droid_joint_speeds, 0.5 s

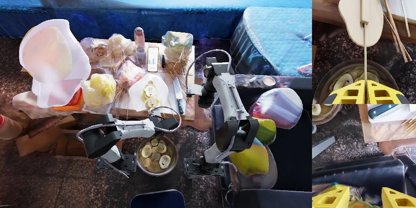R joints 6 92 90 -87 -1 -73, 280 -195 645, 1 2 -100, 98 -17 1, 34. L joints -61 87 43 -36 -27 -71, 195 32 489, 48 7 -87, 21 -98 3, 1. Camera -138 17 1363, 48 2 -88, 5 -100 0

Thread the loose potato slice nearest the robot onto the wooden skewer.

[0.00, 0.00, 0.00, 0.00, 0.00, 0.00, 0.64, 0.01, 0.01, -0.01, 0.02, 0.00, 0.00, 1.00]
